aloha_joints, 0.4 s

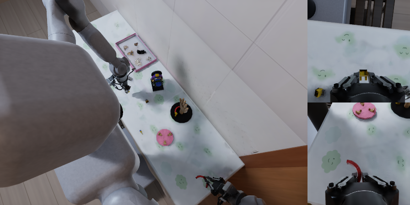R joints 41 20 -122 84 28 28 -44, 319 -361 89, -11 49 -86, 97 23 1, 9. L joints -54 -28 143 -118 44 -12 29, 236 351 60, -1 0 -100, -12 99 0, 19. Camera 107 -174 1105, 21 31 -93, 83 -56 0
[-0.951, -0.490, 2.499, -2.062, 0.773, -0.209, 0.503, 0.21, 0.718, 0.354, -2.136, 1.471, 0.491, 0.485, -0.776, 0.10]

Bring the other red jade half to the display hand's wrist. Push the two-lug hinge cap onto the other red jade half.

[-0.963, -0.492, 2.464, -2.047, 0.814, -0.243, 0.404, 0.00, 0.718, 0.354, -2.137, 1.471, 0.491, 0.486, -0.776, 0.00]
